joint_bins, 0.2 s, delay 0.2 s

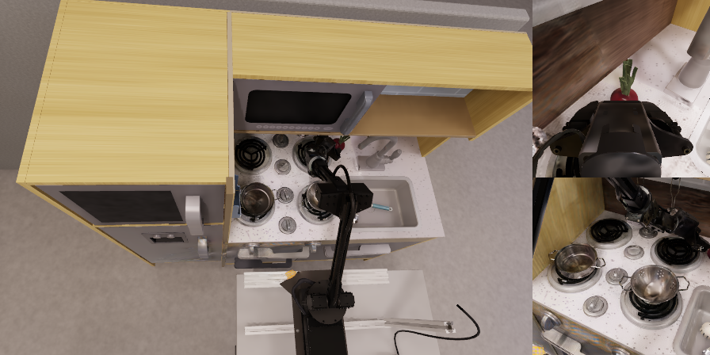R joints 0 42 4 -92 37 127, 459 -102 130, 53 -63 -57, -77 -64 -1, 48. Camera -1 250 1005, 37 -14 -92, -5 -99 13

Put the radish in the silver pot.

128 129 127 128 128 128 217
